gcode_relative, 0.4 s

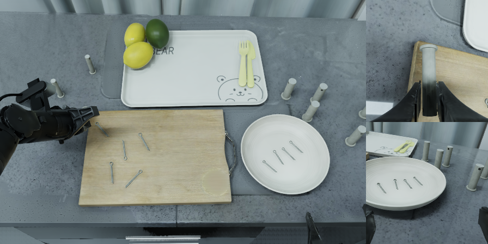R 182 -273 73, 98 11 -19, 14 -98 15, 99. L 374 249 67, 52 -27 -81, 18 -89 41, 12. Camera 5 11 705, 51 2 -86, 3 -100 -1

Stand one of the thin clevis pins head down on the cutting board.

T2 G91 G1 X4.2 Y-39.7 Z6.2 A-11.2 B9.3 C5.8 S0.0
